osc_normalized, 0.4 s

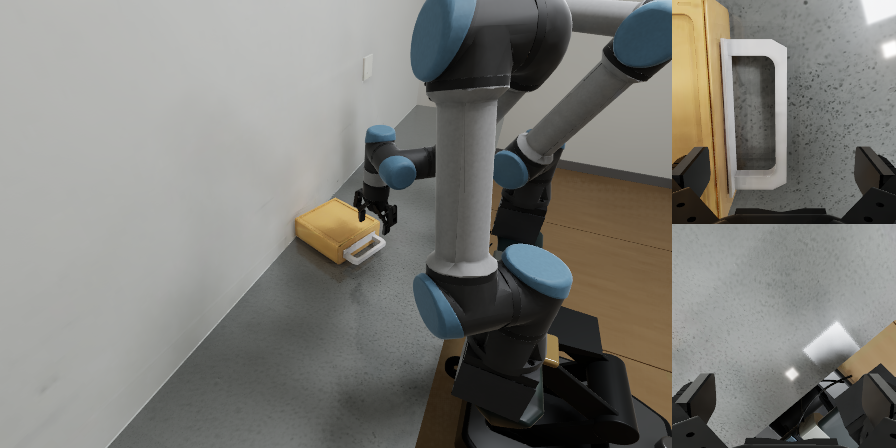R 323 -333 422, -2 1 -100, -67 -74 0, 85. L 397 60 140, 0 0 -100, -94 33 0, 85. Camera 104 918 798, 35 -73 -59, -90 -44 0

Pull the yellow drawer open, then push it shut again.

[0.000, 0.000, 0.000, 0.000, 0.000, 0.000, -1.00, 0.000, 0.002, 0.000, 0.000, 0.000, 0.000, -1.00]
